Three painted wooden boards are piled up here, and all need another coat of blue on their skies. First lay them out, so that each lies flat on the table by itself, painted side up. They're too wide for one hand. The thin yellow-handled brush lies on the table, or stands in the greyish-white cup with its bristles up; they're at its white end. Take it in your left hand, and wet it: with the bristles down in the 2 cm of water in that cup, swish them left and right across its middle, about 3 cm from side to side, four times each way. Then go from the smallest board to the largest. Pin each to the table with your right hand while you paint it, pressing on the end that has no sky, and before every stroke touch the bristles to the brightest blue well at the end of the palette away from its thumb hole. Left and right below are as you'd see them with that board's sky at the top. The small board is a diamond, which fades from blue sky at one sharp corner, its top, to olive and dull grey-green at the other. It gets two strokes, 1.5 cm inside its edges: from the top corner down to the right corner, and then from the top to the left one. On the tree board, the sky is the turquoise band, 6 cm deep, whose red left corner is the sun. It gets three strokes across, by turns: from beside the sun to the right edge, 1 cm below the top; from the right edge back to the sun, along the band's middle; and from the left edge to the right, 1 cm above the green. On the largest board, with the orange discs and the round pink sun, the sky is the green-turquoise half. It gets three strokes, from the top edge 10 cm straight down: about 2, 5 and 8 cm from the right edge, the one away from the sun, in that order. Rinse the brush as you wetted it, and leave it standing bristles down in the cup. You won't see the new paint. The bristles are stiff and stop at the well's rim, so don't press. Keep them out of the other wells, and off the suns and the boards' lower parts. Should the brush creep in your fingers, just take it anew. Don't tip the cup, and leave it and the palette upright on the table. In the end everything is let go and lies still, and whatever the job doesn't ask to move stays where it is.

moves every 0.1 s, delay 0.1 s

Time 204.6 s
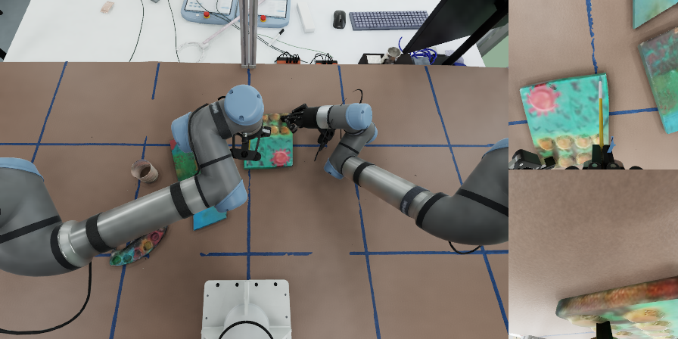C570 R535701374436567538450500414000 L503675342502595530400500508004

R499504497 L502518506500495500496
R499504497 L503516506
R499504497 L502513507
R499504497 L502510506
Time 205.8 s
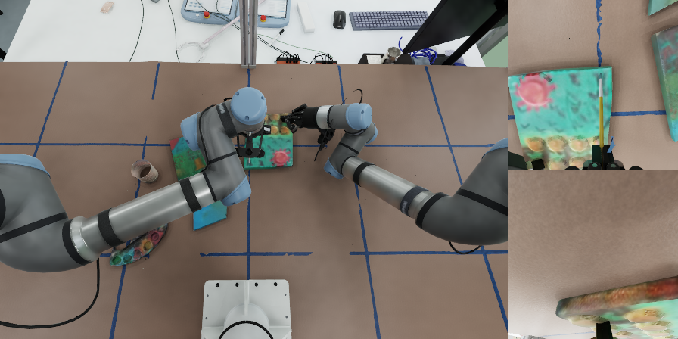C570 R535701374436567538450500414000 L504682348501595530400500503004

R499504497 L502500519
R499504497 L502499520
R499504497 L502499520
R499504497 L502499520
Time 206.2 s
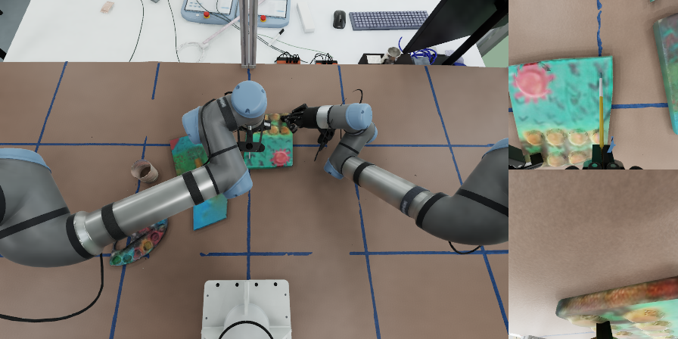C570 R535701374436567538450500414000 L504682352501595530400500503004

R499504497 L502499520
R499504497 L502500520
R499504497 L502500520
R499504497 L502500520
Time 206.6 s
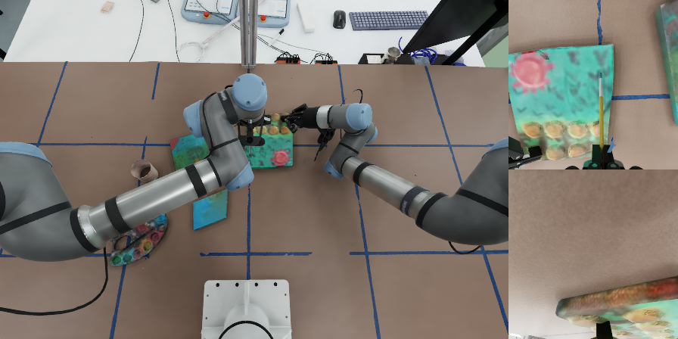C570 R535701374436567538450500414000 L504682357501596530400500503004

R499504497 L502500520
R499504497 L502499520
R499504497 L502499519
R499504497 L502499519
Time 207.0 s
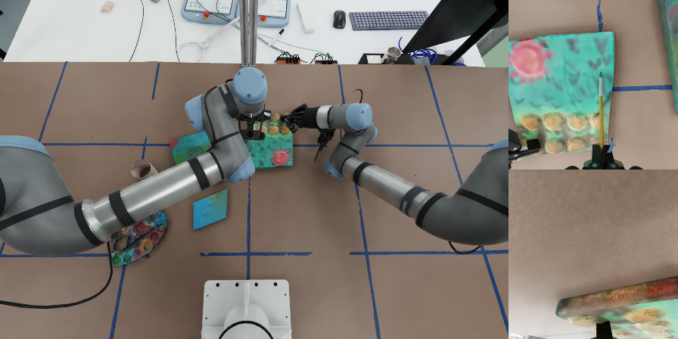C570 R535701374436567538450500414000 L504683361501596530400500503004

R499504497 L502499520
R499504497 L502499520
R499504497 L502499520
R499504497 L501499515
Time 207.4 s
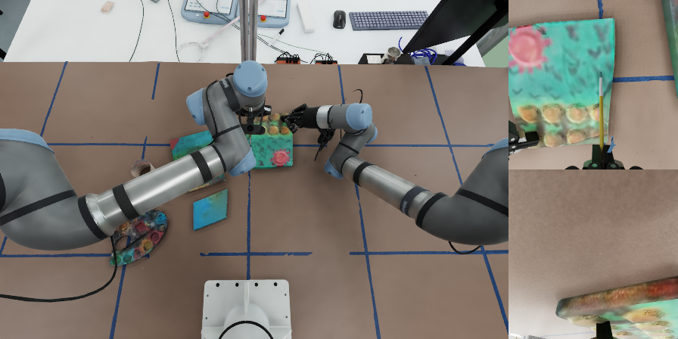C570 R535701374436567538450500414000 L504683366501596530400500503004

R499504497 L501499515
R499504497 L501499514
R499504497 L502499512
R499504497 L502499509
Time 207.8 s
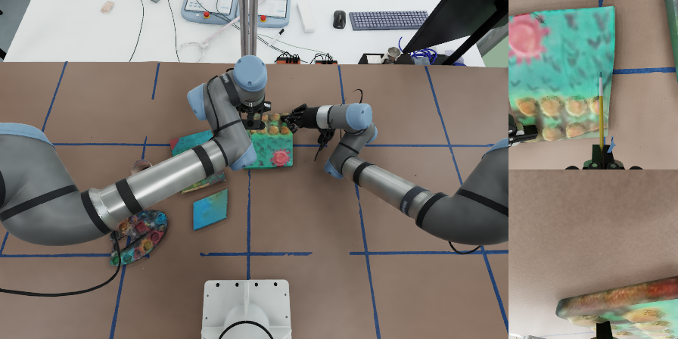C570 R535701374436567538450500414000 L504683369501596530400500503004

R499504497 L502499506
R499504497 L501493504
R499504497 L501487502
R499504497 L501482501
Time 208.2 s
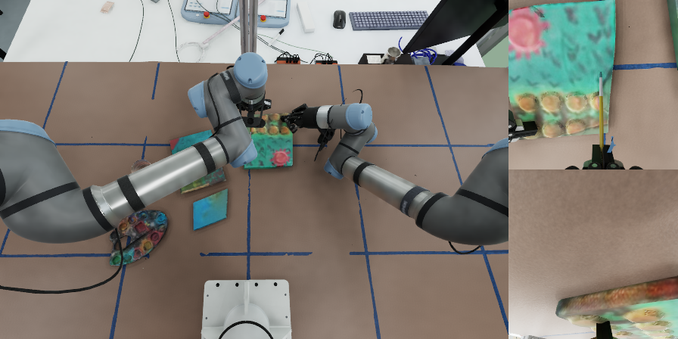C570 R535701374436567538450500414000 L504682371501596530400500503004

R499504497 L501477500
R499504497 L501476500
R499504497 L500479500
R499504497 L499486499
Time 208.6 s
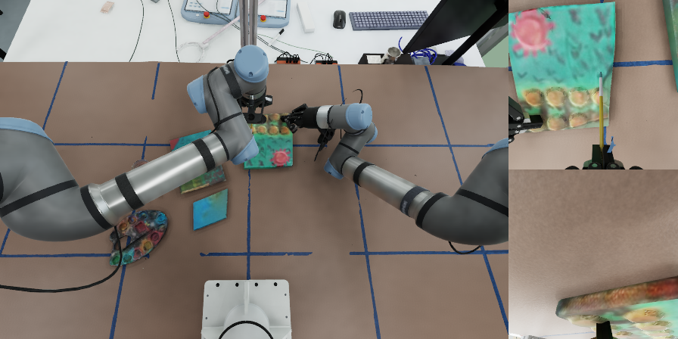C570 R535701374436567538450500414000 L505677371501595530400500504004

R499504497 L498491499
R499504497 L498496499
R499504497 L498498499
R499504497
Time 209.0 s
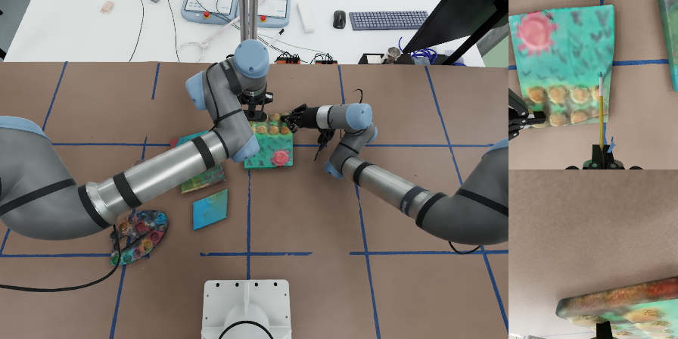C570 R535701374436567538450500414000 L505674371501595530400500504004

R499504497
R499504497
R499504497
R499504497
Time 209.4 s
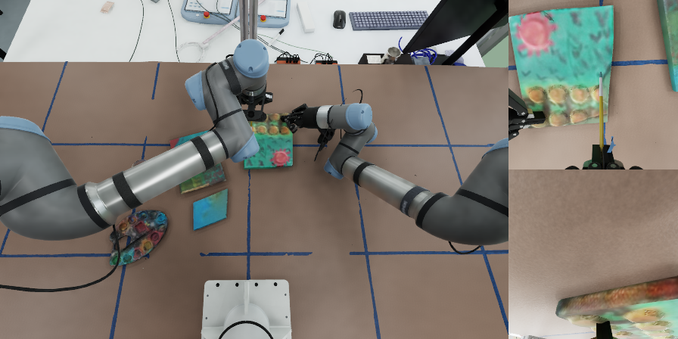C570 R535701374436567538450500414000 L505674371501595530400500504004

R499504497
R499504497
R499504497
R499504497
R499504497 L499501498501501500496
R499504497 L493503490501503500496
R499504497 L483505479501507500496
R499504497 L473506464501512500496
R499504497 L462506449501517500496
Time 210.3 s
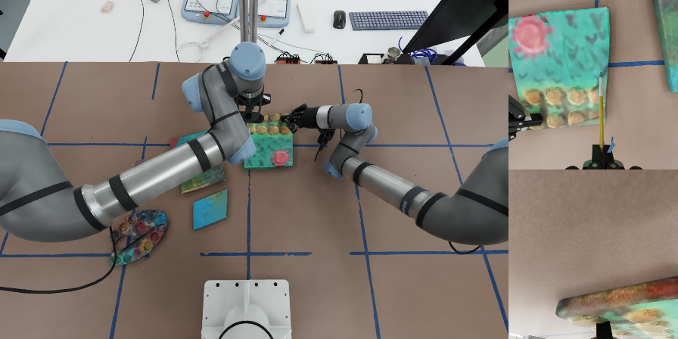C570 R535701374436567538450500414000 L502675368502595530400500507004

R499504497 L452502436501520499496
R499504497 L444496426502522499496
R499504497 L439488419502523499496
R499504497 L438481417502523499496
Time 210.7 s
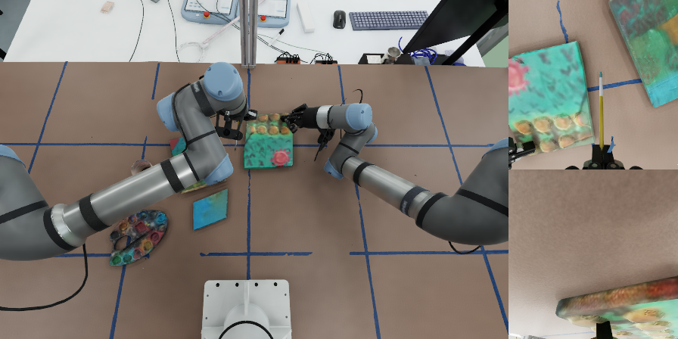C570 R535701374436567538450500414000 L490675353508595531403500523004

R499504497 L441476421502521500496
R499504497 L449475430502518500496
R499504497 L462479446502514500496
R499504497 L475485464501509500496
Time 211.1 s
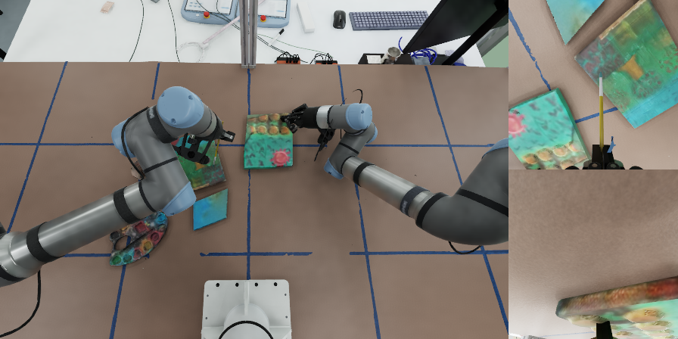C570 R535701374436567538450500414000 L477670335513594531408500539004

R499504497 L486491478501506500496
R499504497 L493495488500503500496
R499504497 L497498494
R499504497 L499499497
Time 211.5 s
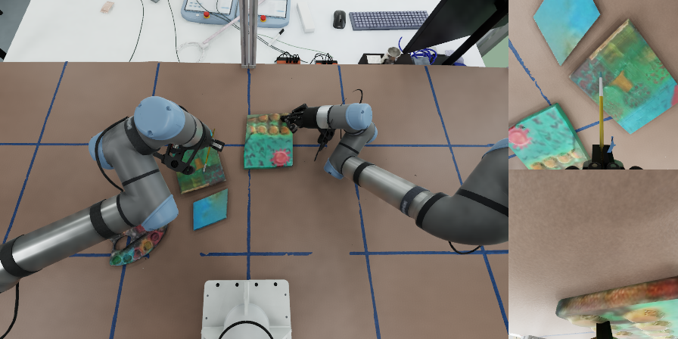C570 R535701374436567538450500414000 L473668331514594531410500543004

R499504497 L501500498
R499504497
R499504497
R499504497
R499504497
R499504497
R499504497
R499504497
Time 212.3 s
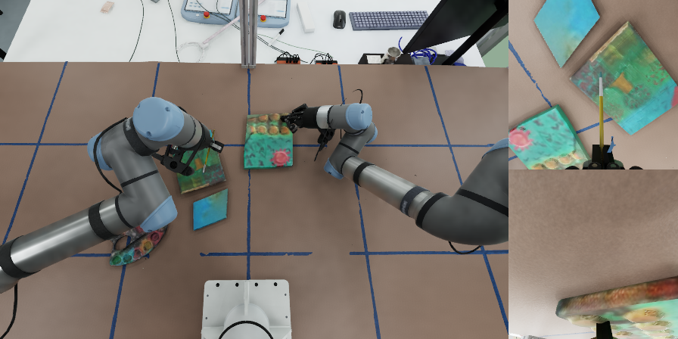C570 R535701374436567538450500414000 L474668330515594530410500544004

R499504497
R499504497
R499504497
R499504497 L495504495500502500496
R499504497 L483511480500506500496
R499504497 L465520458501513499496
R499504497 L447526433501520499496
R499504497 L432525413502525498496
R499504497 L423518401502528498496
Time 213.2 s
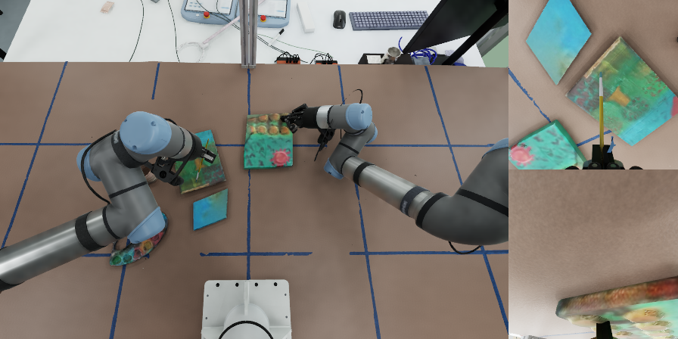C570 R535701374436567538450500414000 L465673319518594529416500554004

R499504497 L439510421502523498496
R499504497 L441501423502522498496
R499504497 L449494432502520498496
R499504497 L458491443502516499496
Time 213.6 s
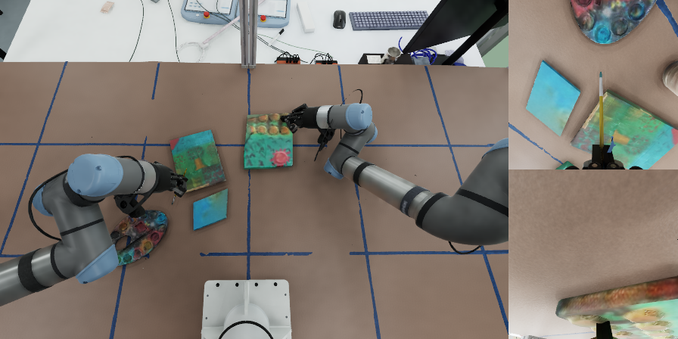C570 R535701374436567538450500414000 L449676299525593526428500569004

R499504497 L471492460502512499496
R499504497 L482493475501507499496
R499504497 L491495487501504499496
R499504497 L496497493
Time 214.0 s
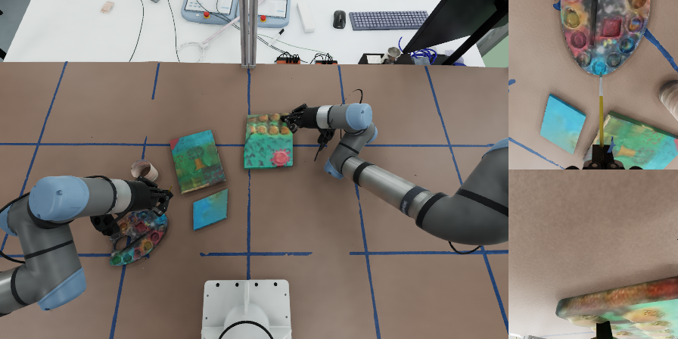C570 R535701374436567538450500414000 L442674289528593525435500576004

R499504497 L498498497
R499504497 L499499498
R499504497
R499504497
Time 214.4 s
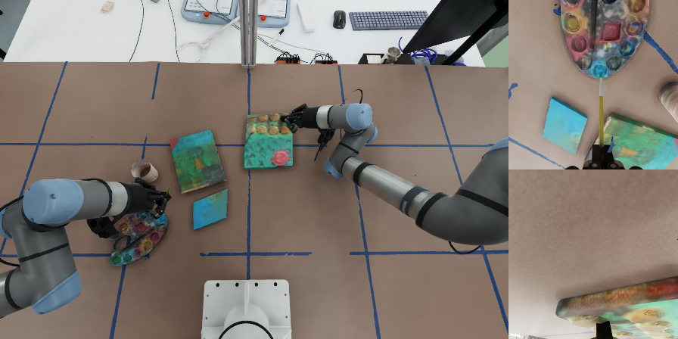C570 R535701374436567538450500414000 L442674288529592525435500576004

R499504497
R499504497
R499504497
R499504497
R499504497
R499504497
R499504497 L500506501
R499504497 L500512500
R499504497 L500518500
R499504497 L500519500
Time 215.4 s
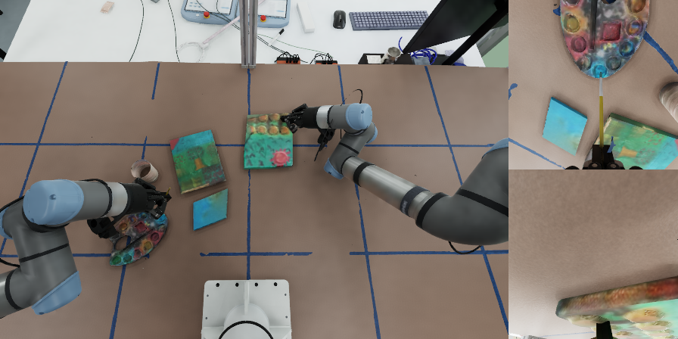C570 R535701374436567538450500414000 L442675288529592525435500576004

R499504497 L501521500
R499504497 L501522501
R499504497 L501518501
R499504497 L502514501
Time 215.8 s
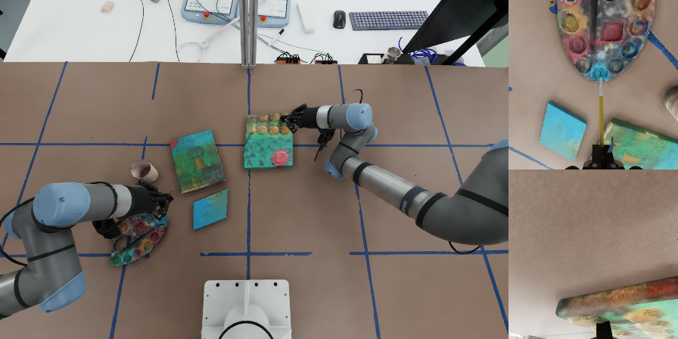C570 R535701374436567538450500414000 L442680288529592525435500576004

R499504497 L503510502
R499504497 L504508503
R499504497 L505506504
R499504497 L505506504
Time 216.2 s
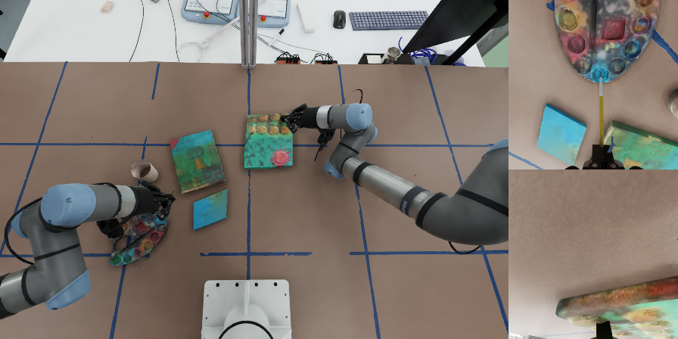C570 R535701374436567538450500414000 L443683289529592525435500576004

R499504497 L505505504
R499504497 L503504503
R499504497 L502503502
R499504497 L501502502
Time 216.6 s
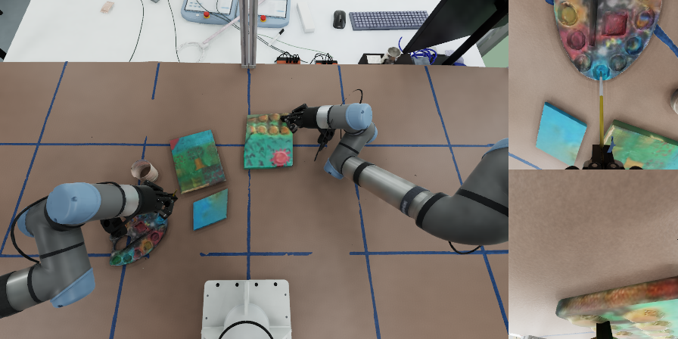C570 R535701374436567538450500414000 L444684290529592525435500576004

R499504497
R499504497 L498495500
R499504497 L497489498
R499504497 L496483497
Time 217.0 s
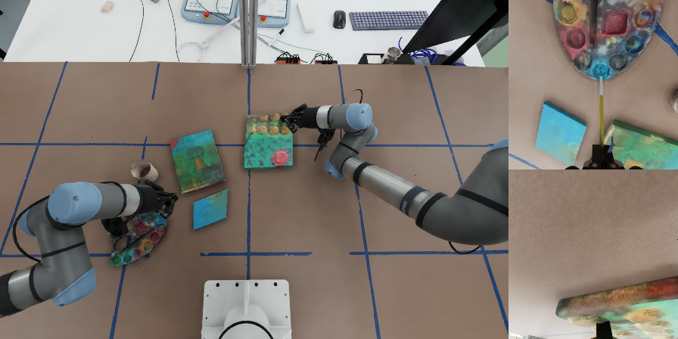C570 R535701374436567538450500414000 L444683290529592525435500576004

R499504497 L495479496
R499504497 L494477495
R499504497 L494476495
R499504497 L494476495
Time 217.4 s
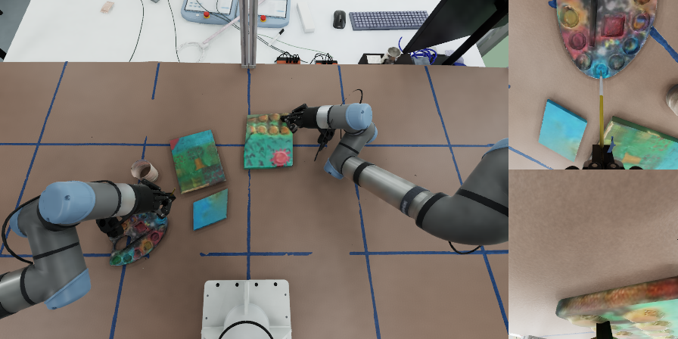C570 R535701374436567538450500414000 L443679289529592525435500576004

R499504497 L495481496
R499504497 L496486497
R499504497 L497492498
R499504497 L498495499
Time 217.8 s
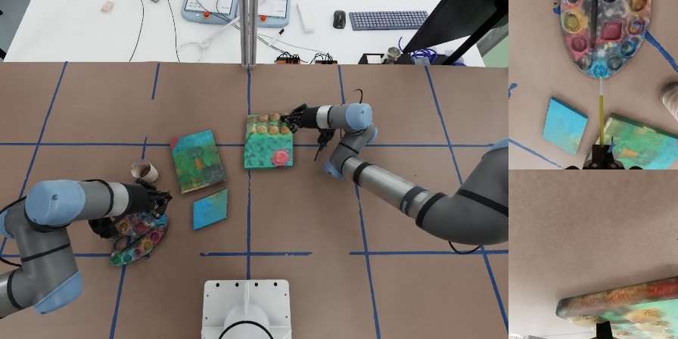C570 R535701374436567538450500414000 L442675288529592525435500576004

R499504497 L499497499
R499504497
R499504497
R499504497
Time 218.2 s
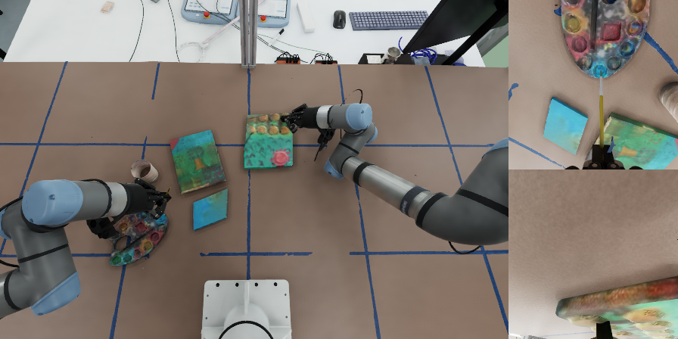C570 R535701374436567538450500414000 L442674288529592525435500576004

R499504497
R499504497
R499504497
R499504497
R499504497
R499504497
R499504497 L503502503
R499504497 L511506511500498500496
R499504497 L525511523500495500496
R499504497 L542515538500492500496
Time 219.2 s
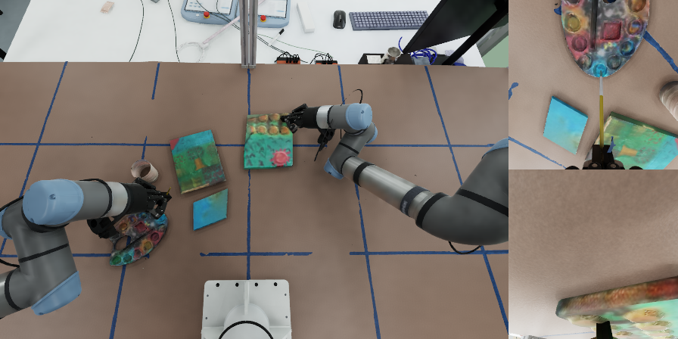C570 R535701374436567538450500414000 L443674289529592525435500576004

R499504497 L560517553500489500496
R499504497 L577515566500486500496
R499504497 L592509576501484500496
R499504497 L605499583501483500496
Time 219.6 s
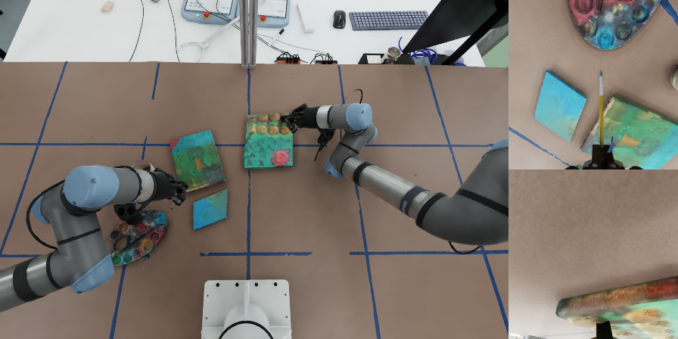C570 R535701374436567538450500414000 L458679302527592527428500569004

R499504497 L584496566501486500496
R499504497 L589486567501486500496
R499504497 L591476567501486499496
R499504497 L597465569501485499496
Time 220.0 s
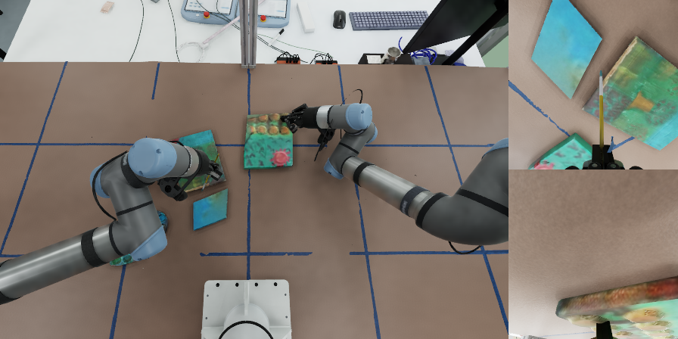C570 R535701374436567538450500414000 L480677319523592531420500560004

R499504497 L598457568501485499496
R499504497 L591453562501486499496
R499504497 L577454551501488499496
R499504497 L558462538501491499496
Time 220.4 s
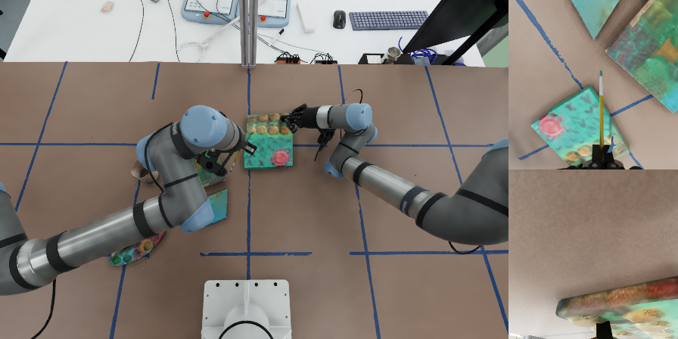C570 R535701374436567538450500414000 L503668335520592535413500550004

R499504497 L538474524501494499496
R499504497 L522484514500496500496
R499504497 L511491508
R499504497 L505495504
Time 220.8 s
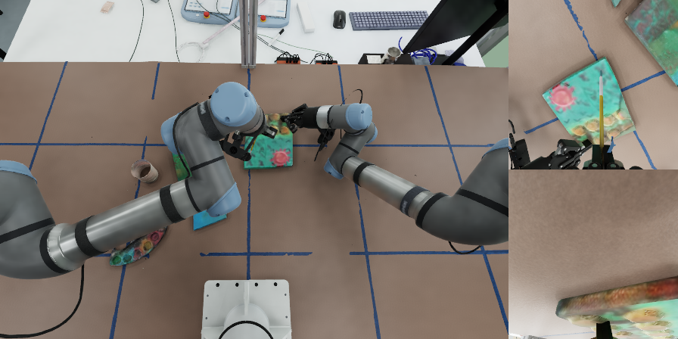C570 R535701374436567538450500414000 L511662341519591536411500546004

R499504497 L503497502
R499504497 L502498501
R499504497 L501499501
R499504497
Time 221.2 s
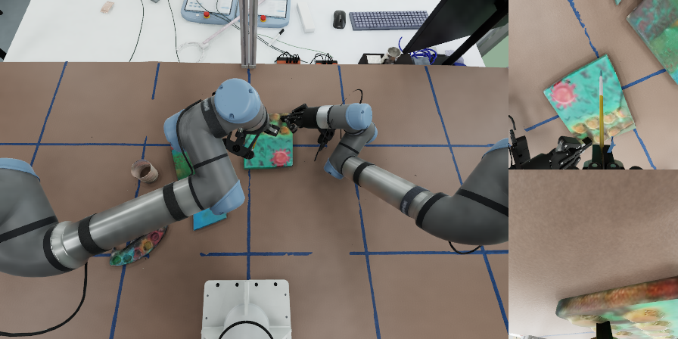C570 R535701374436567538450500414000 L512661341518592536411500545004

R499504497
R499504497
R499504497
R499504497
R499504497
R499504497
R499504497 L499506500501495500496
R499504497 L499513500501489500496
R499504497 L499516500500486500496
R499504497 L499521498500482500496
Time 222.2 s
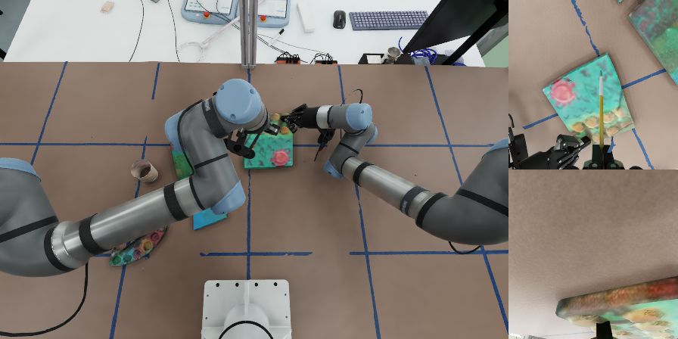C570 R535701374436567538450500414000 L512663342516591537408500540004

R499504497 L500522499500480500496
R499504497 L500520499500480500496
R499504497 L500522499500479500496
R499504497 L500522499500479500496
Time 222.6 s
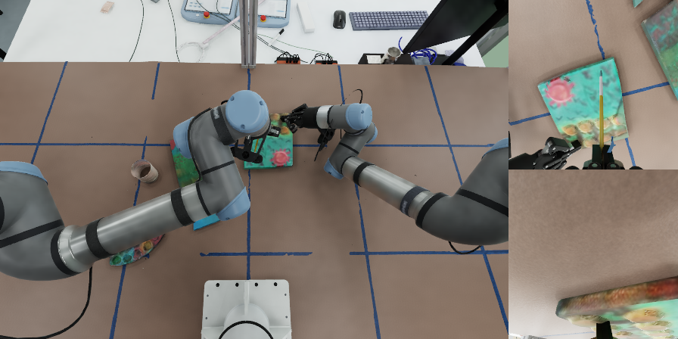C570 R535701374436567538450500414000 L511667342511591539404500527004

R499504497 L500521499500480500496
R499504497 L501522500500483500496
R499504497 L501522501500487500496
R499504497 L501522502500490500496
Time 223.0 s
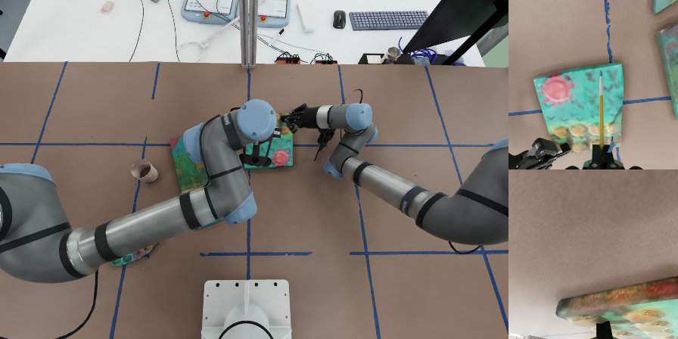C570 R535701374436567538450500414000 L511672342504591540401500511004

R499504497 L501521504500493500496
R499504497 L502520505500496500496
R499504497 L502517506
R499504497 L502513506
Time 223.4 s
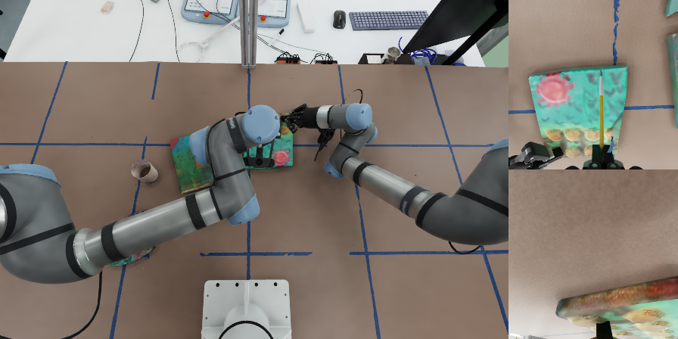C570 R535701374436567538450500414000 L511678343501591541400500504004

R499504497 L502510506
R499504497 L502508506
R499504497 L502507507
R499504497 L502506507
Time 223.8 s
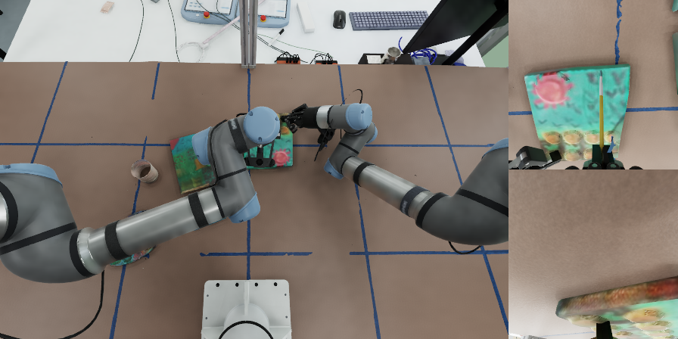C570 R535701374436567538450500414000 L511681345501591540400500504004

R499504497 L502504511
R499504497 L502502513
R499504497 L501501516
R499504497 L501500518
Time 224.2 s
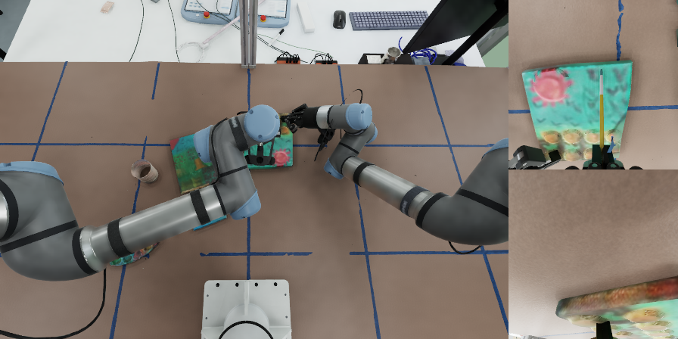C570 R535701374436567538450500414000 L511682347501591540400500503004

R499504497 L502500519
R499504497 L502500519
R499504497 L502500519
R499504497 L502500519
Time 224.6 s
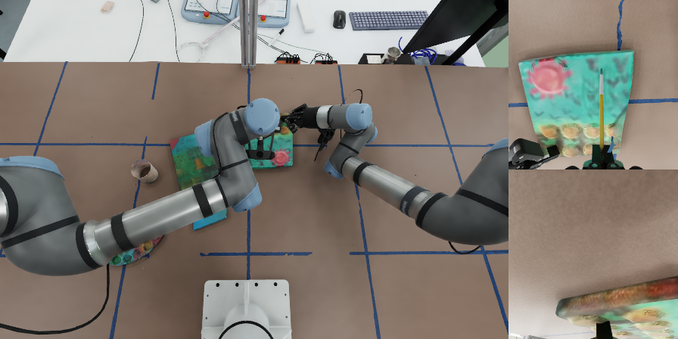C570 R535701374436567538450500414000 L512682352501591540400500503004

R499504497 L502499519
R499504497 L502499520
R499504497 L502499520
R499504497 L502499520
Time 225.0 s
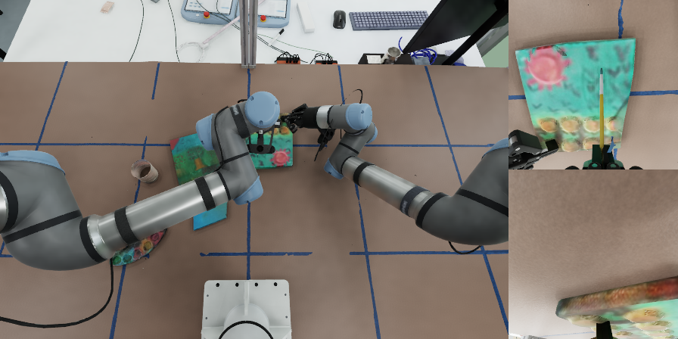C570 R535701374436567538450500414000 L512682356501591540400500503004

R499504497 L502499520
R499504497 L502499519
R499504497 L502499519
R499504497 L502500519
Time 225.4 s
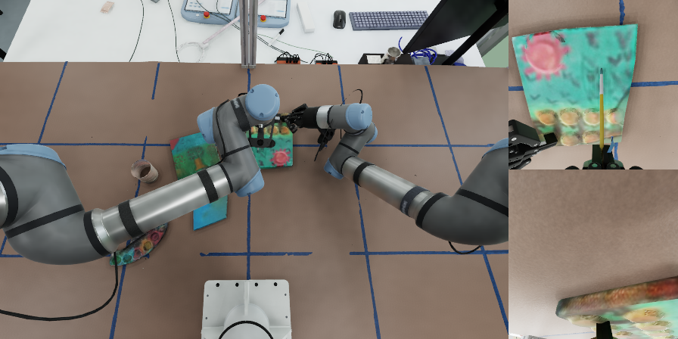C570 R535701374436567538450500414000 L512682361501591540400500503004

R499504497 L502500519
R499504497 L502500520
R499504497 L502499520
R499504497 L502499520
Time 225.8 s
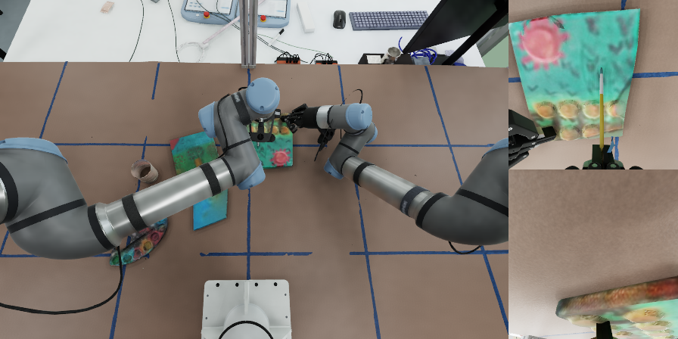C570 R535701374436567538450500414000 L512682366501591540400500503004

R499504497 L502499519
R499504497 L502499518
R499504497 L501499515
R499504497 L501499511
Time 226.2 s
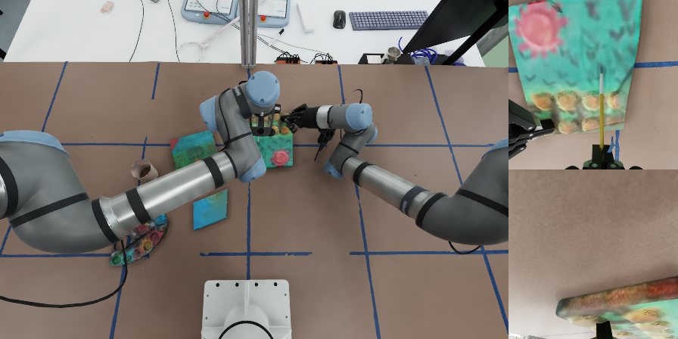C570 R535701374436567538450500414000 L512682370501591540400500503004

R499504497 L501499507
R499504497 L501493504
R499504497 L501487502
R499504497 L501481501
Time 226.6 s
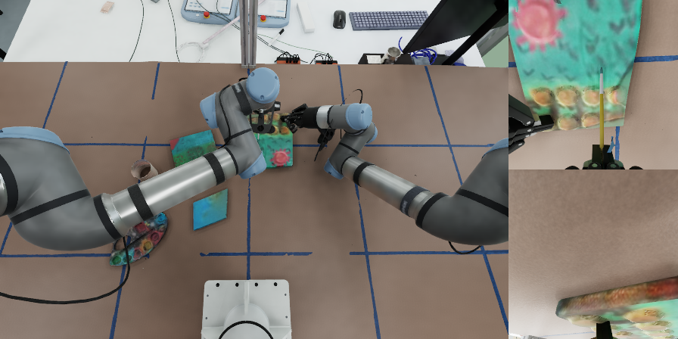C570 R535701374436567538450500414000 L512682372501591540400500503004

R499504497 L502477500
R499504497 L500476500
R499504497 L499480500
R499504497 L499485500
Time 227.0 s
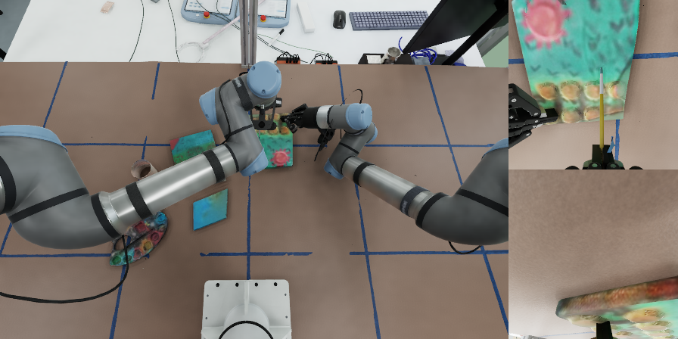C570 R535701374436567538450500414000 L513676372502591541400500504004

R499504497 L499491500
R499504497 L499495500
R499504497 L499498500
R499504497
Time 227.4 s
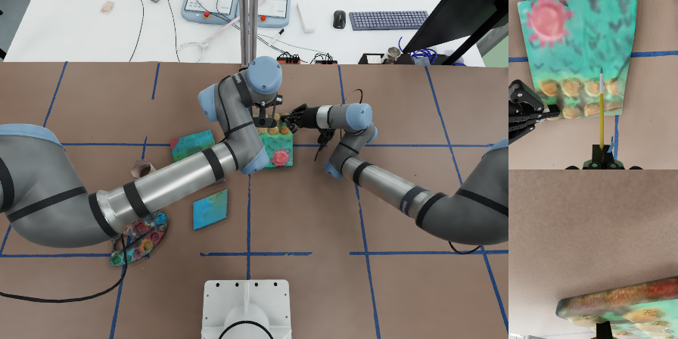C570 R535701374436567538450500414000 L513674372502591541400500504004

R499504497
R499504497
R499504497
R499504497
R499504497
R499504497
R499504497
R499504497
R499504497 L498501497
R499504497 L492503491500503500496
R499504497 L484505481500506500496
R499504497 L473507469500511500496
R499504497 L463508455500515500496
